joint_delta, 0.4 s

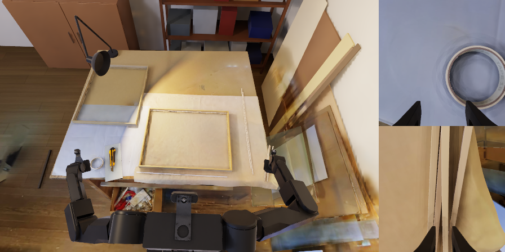R joints -37 60 56 -69 -78 -15 67, 402 -508 31, 1 -1 -100, -21 -98 1, 14. L joints 6 -46 19 68 41 -13 -62, 390 621 73, 48 13 -87, 26 -96 0, 39. Camera -96 -19 1330, 53 1 -85, 3 -100 1

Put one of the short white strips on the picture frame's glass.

R504490504517501507493501 L500500500501500500500501
